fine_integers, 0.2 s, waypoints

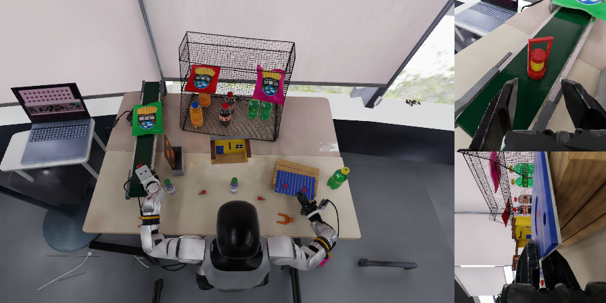R 268 -293 69, 90 44 0, 0 -2 -100, 4. L 342 380 111, 72 50 -48, 58 -82 2, 47. Camera -146 44 1126, 51 -2 -86, -1 -100 2
26776,-29315,6945,-14024,8627,-8798,404,34223,37966,11088,-23513,-7633,-14071,4675

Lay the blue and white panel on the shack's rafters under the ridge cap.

26959,-29372,6866,-13828,8838,-9048,0,34229,37958,11091,-23508,-7636,-14099,4792
